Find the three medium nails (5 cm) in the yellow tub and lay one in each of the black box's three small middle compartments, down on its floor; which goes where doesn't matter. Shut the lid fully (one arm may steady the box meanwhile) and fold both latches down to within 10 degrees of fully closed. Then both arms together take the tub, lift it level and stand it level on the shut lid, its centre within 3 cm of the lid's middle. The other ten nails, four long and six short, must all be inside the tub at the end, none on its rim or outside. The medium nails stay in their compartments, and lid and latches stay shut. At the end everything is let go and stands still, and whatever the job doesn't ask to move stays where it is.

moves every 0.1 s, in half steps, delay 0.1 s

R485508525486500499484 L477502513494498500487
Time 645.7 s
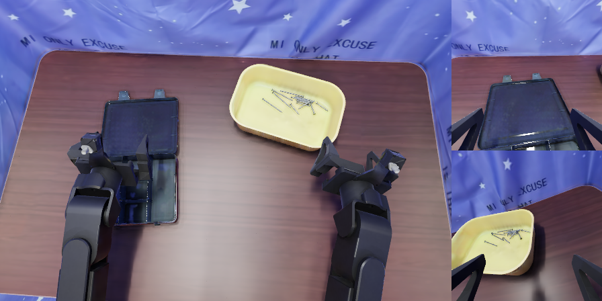C572 R555655299508537593593531480099e544654181 L440654305506537593600501493099e421652187

R471518548472500496484 L453510525488498501487
R463500558484498497491 L450502529492498500494
R453504559482498499484e511496580 L444508529490496503489
R459528552468500498484e517492587 L447518527484496501489
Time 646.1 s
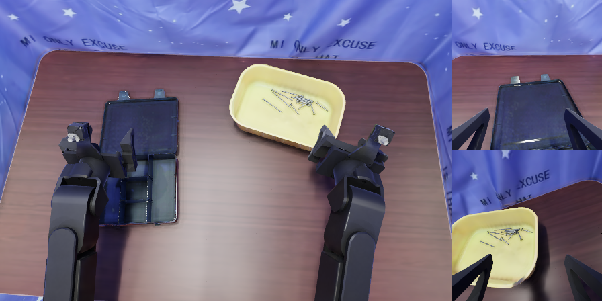C572 R551658306512553584592525471074e544654192 L433654309506543590600501494080e417651191

R463518550478494495492 L453514525488496501494
R475508556480498493485 L450506529492496500488
R469526552470500494485 L447516527486498501488
R463520548478496497492e510480576 L451514525488496503494
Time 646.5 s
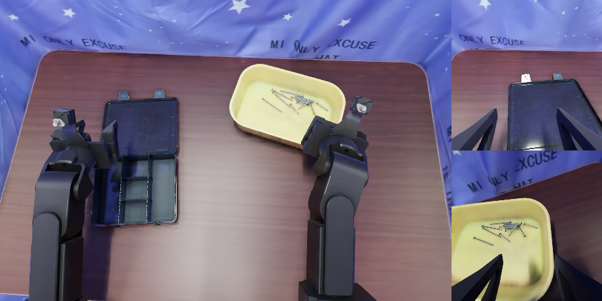C572 R547662316513568572594515468050e545651207 L424656314504550586600500495061e413650197

R457512553478496497484e511474582 L447508527490496501488
R461526552468496494484 L447514527486498499488
R483518549478500493492 L447512523488496503494
R475516550478500495485 L443508527488494501489
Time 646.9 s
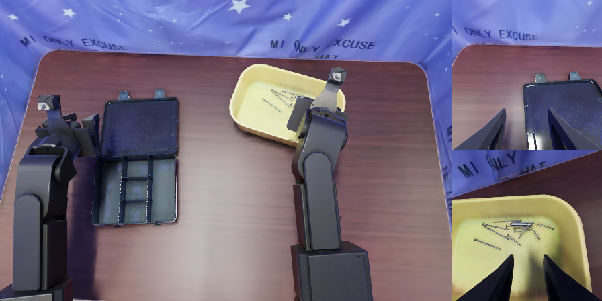C572 R541664327514578560594508467033e545645223 L414657319501556583600501498048e408647203

R460532540468498496484e495454584 L451516525486496499489
R458528540474496496492e500456578 L451512525490496501494
R474518538490496495500 L459508516492498500488
R485534521494500498500 L473512512492498498488
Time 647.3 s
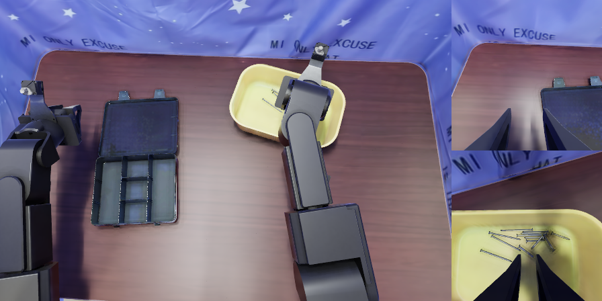C572 R537667334516586549594501467017e545639236 L407658323501561579600500499030e404645208

R479542513492500500500 L475510511492498500494
R475528513 L476506509494498500500
R481514517e503482524 L480504507
R487512513e509484522 L484506505496498498500
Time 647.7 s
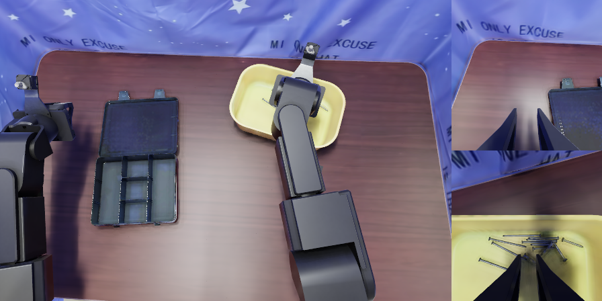C572 R533673337514588546594503466017e543636240 L404659325499563578600501500023e402643211

R497510512500496494500 L484506505
R507512510 L484502507496500500500
R505512510 L482502507
R501510512 L484502507496498500500
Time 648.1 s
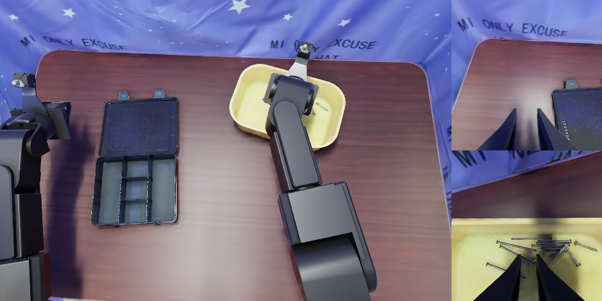C572 R532675339515587546594501467017e543634243 L402660326499564576600501500023e401643212

R498506508 L490504503
Re511490511 L494504500
Re510492507 L494504500
R506496504 L494504500
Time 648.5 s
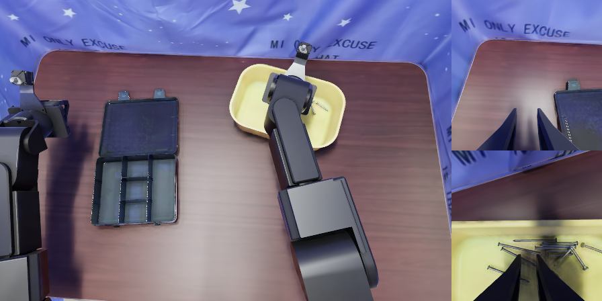C572 R529677339513588546595502468017e544633244 L402660326499565576600501500023e401642213

R514494505 L494504500
R512496503 L494502500
R506498502 L496500500
hold
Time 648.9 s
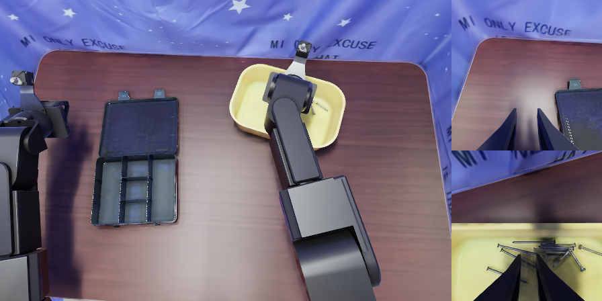C572 R531676340515587546595501467017e544633244 L401660326499566576600501501023e401642213

hold
hold
hold
R506506504498500500496
R512510507
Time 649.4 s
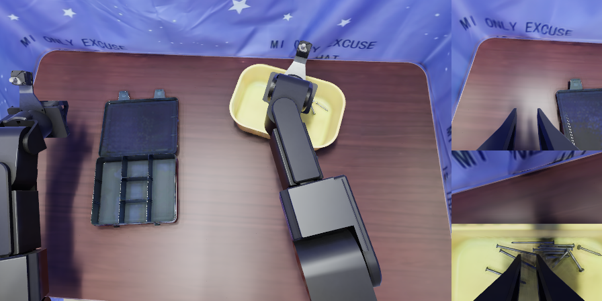C572 R531676340516587546595500467016e545632245 L401660326499566575600501501023e400642213

R515510509
R512508505
R508510500
R506510500
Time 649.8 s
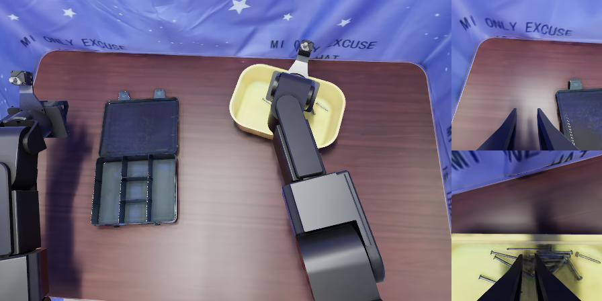C572 R533678341516587546595499468013e546631246 L401660326499566575600501501023e400642213

R506512500e512494505
R506512500e512494505
R510506501
R504506502
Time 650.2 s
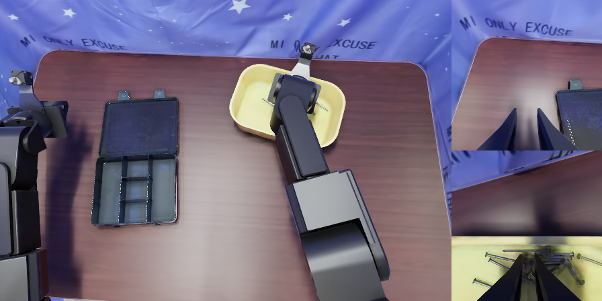C572 R534680341515588545594501467013e547630246 L401660326499566575600501501023e400642213

R500504500
hold
hold
hold
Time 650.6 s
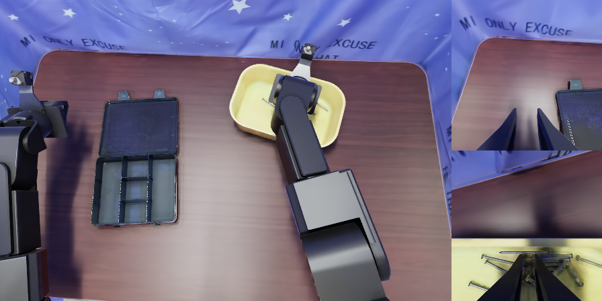C572 R535681341516588545594500467013e547630247 L401660326499566575600501501023e400642213

R492500500
R486502501
R486502499
R488500499
R488498501
R488498501
R488500501
R490502501
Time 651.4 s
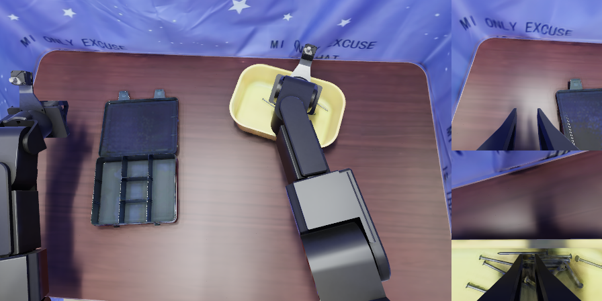C572 R535681341516588545594500467013e547630247 L401660326499566575600501501023e400642213

R492504500e506494506
R498506500e510492507
R506508500
R520512495
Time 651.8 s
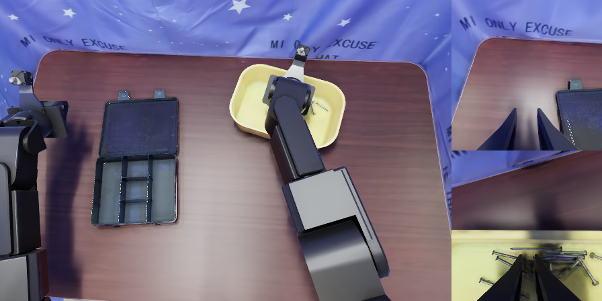C572 R531681341514588546595501468013e547630247 L401660326499566575600501501023e400642213

R518514491
R515518489
R513516489
R513516487
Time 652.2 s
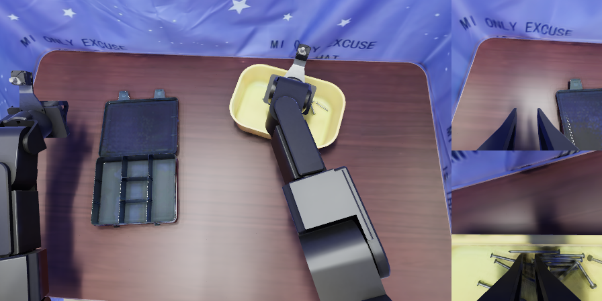C572 R532681342515587547595501468013e547629248 L401660326499566575600501501023e400642213

R513516487496502500494
R513516487496502500494e516498499
R513516489e516498499
R518512493
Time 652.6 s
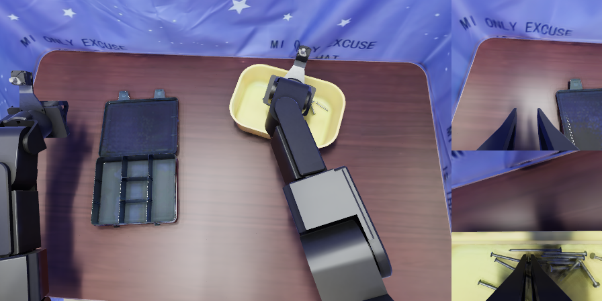C572 R532682341515587547595501468005e548629248 L401660326499566575600501501023e400642213

R512512491498502498495
R510512491498502500495
R506512492
R504512492
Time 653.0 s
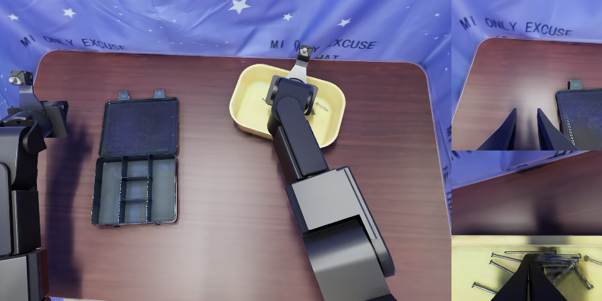C572 R533682341515587547595501467000e549629248 L401660326499566575600501501023e400642213

R502512492
R502512492
R499504490
R497498490
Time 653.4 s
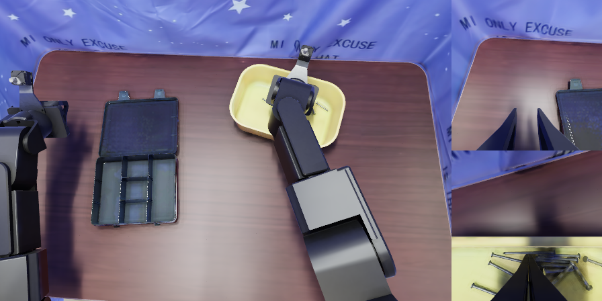C572 R533682341515587546594501467000e549629247 L401660326499566575600501501023e400642213

R493496484
R489496479
R487482483
R487466491e516500495
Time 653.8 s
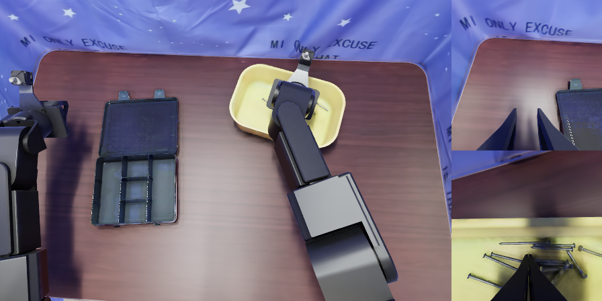C572 R533682337516588544594500466000e551631245 L401660326499566575600501501023e400642213

R482436499506496500500e520494503
R476410507508492502500
R458388508512488505500
R452378507512488505500
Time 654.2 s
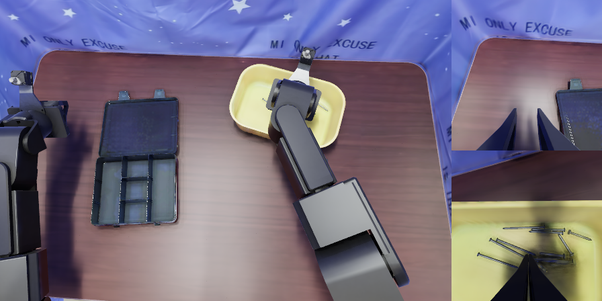C572 R531672333514590542595500468000e554631245 L401660326499566575600501501023e400642213

R465410512512490503500
R481446517512494501500
R493468516508498500500
R495472516506500500500
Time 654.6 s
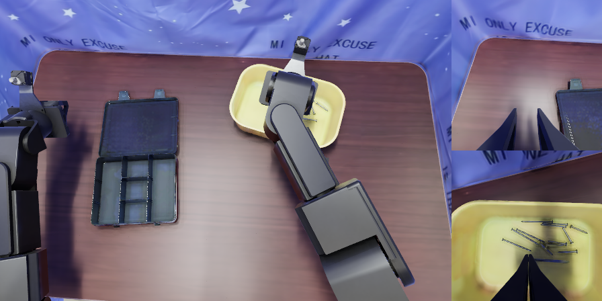C572 R527664332511589544596502472000e555630245 L401660326499566575600501501023e400642213

R495472516506500500500
R493470516508498500500
R493476514506498500500
R492484508
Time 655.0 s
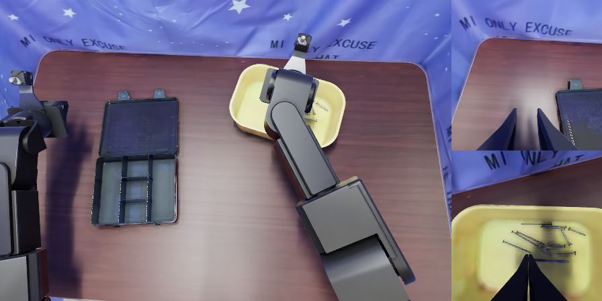C572 R527662334511588546596503472000e555630245 L401660326499566575600501501023e400642213

R494490504
R494494502
R496498500
hold
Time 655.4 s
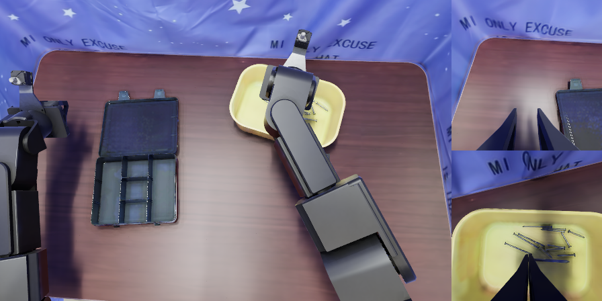C572 R527661334511588547596503472000e555629246 L401660326499566575600501501023e400642213

hold
R488500501500496502500e498500500
R460500502502488504500e494498504
R418500499507478510500e488494509
R375500493509466512500e481492513
R341500481509456514500e473490516
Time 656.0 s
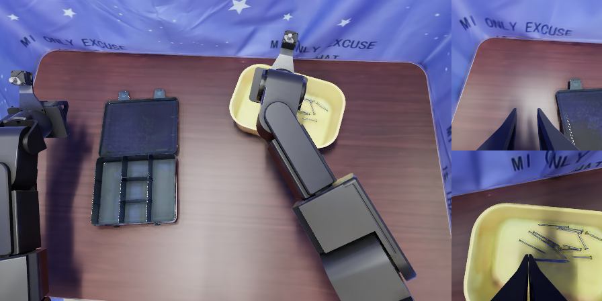C572 R514662334500586551599508486000e554628247 L401660326499566575600501501023e400642213

R318500466509452520500e467488518
R311502447507450522500e465488518
R311506425505450522500e465486518
R318508408501452522500e465486518
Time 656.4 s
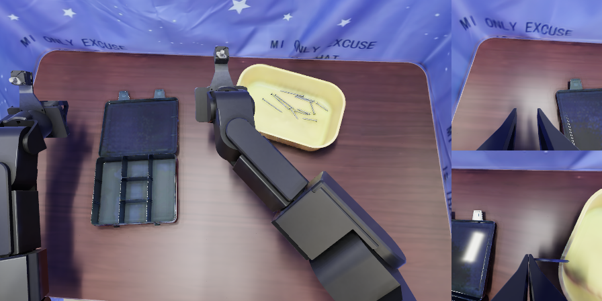C572 R477663325469581550595524520000e548626251 L401660326499566575600501501023e400642213

R334508395499456522500e463486516
R356508392497460522500e467488514
R382510393495466518500e471490512
R408510405493474514500e473492510
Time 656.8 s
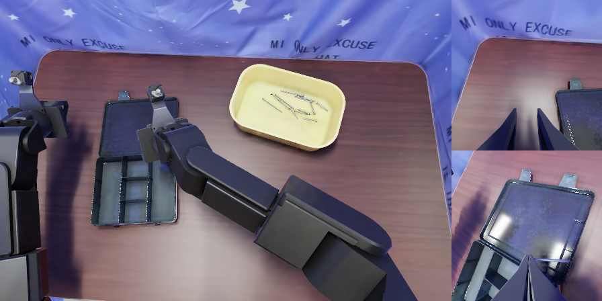C572 R447666304444575536581540544000e543624253 L401660326499566575600501501023e400642213

R434506426495480510500e478492507
R459500456496488506500e486494505
R483498483498494502500e492496502
R492496496
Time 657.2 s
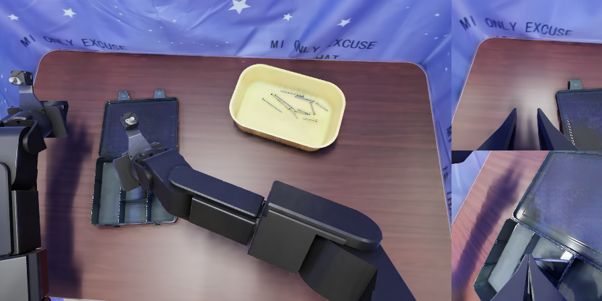C572 R439667294437573528574544550000e540623254 L401660326499566575600501501023e400642213

R494496498
R494496498
R494496498
R494498498
R496498498
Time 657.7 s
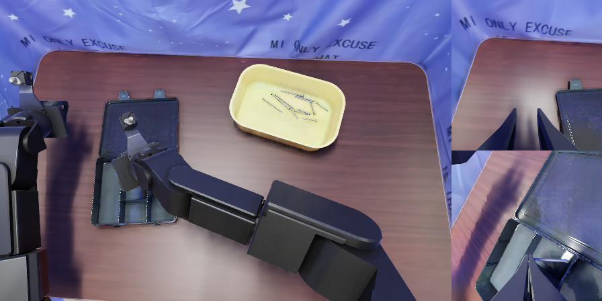C572 R438667293437573528574545551000e540623255 L401660326499566575600501501023e400642213

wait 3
R498502502
R492500500
R492508496
R496518496
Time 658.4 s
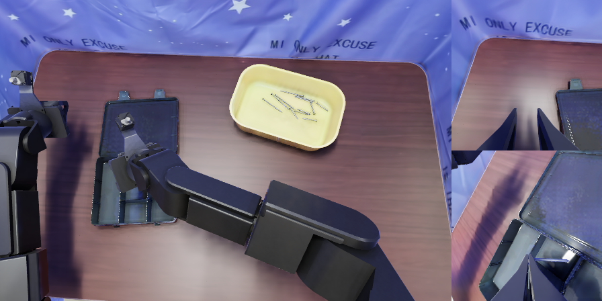C572 R436666293436572527573546551000e539623255 L401660326499566575600501501023e400642213

R504532496
R504542494
R504544492
R503546486
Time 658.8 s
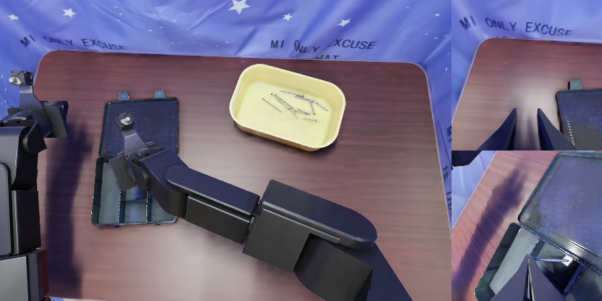C572 R436669295436571529573545552000e538623254 L401660326499566575600501501023e400642213

R503542486
R501536486
R501530488
R499528486
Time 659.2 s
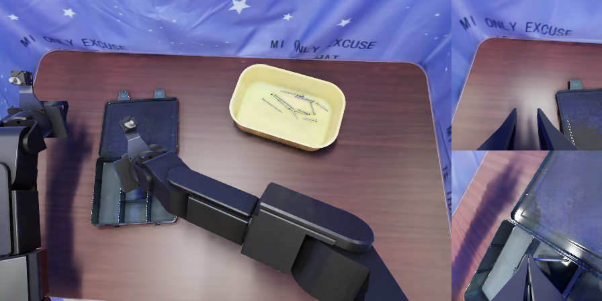C572 R437673295436571528573545551000e537624254 L401660326499566575600501501023e400642213

R501526486e498502498
R501524484e498502498
R503518490
R506508502
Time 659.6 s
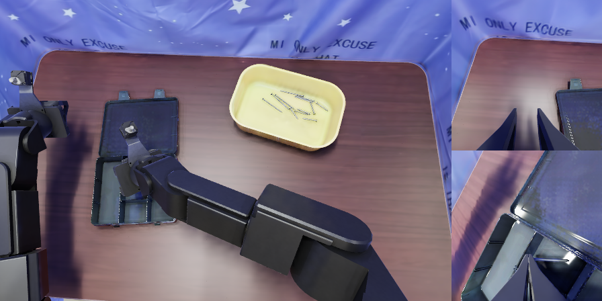C572 R436675293436572527573546551000e537624254 L401660326499566575600501501023e400642213

R506508504500502498514
R504506504500502498511
R504506504500502498508
R504504504
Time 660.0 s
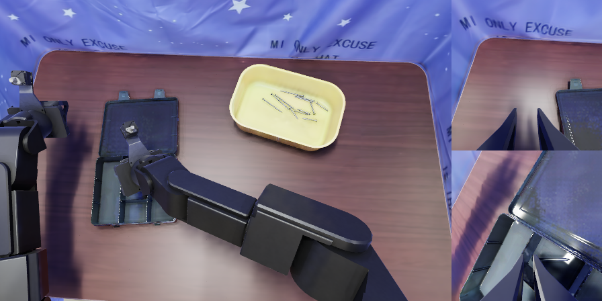C572 R436676293436572527573546551010e537623254 L401660326499566575600501501023e400642213

R504480504
R504456504
R531436514504496494500
R560432527507494486500
